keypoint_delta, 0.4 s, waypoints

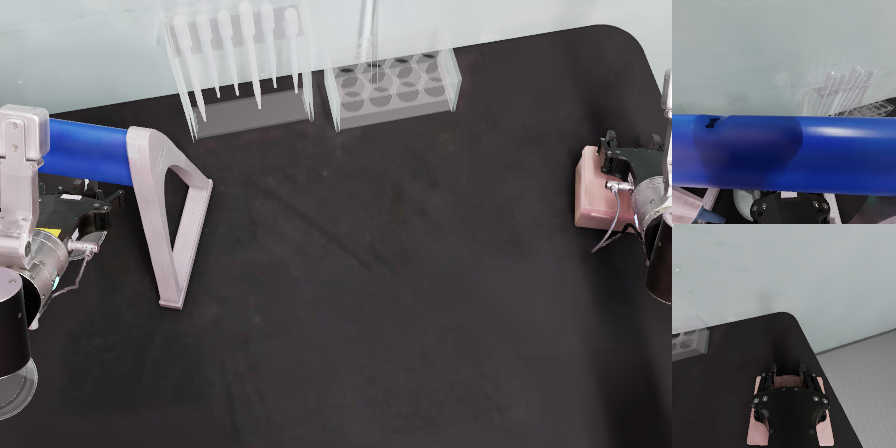R 353 940 529, 10 58 81, 99 0 -11, 45. L -274 887 443, 8 59 80, 99 0 -10, 7. Camera 1002, 0 91 41, 100 0 0

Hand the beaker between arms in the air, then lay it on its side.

R490504399504501498495501499 L500500500493500501507500499
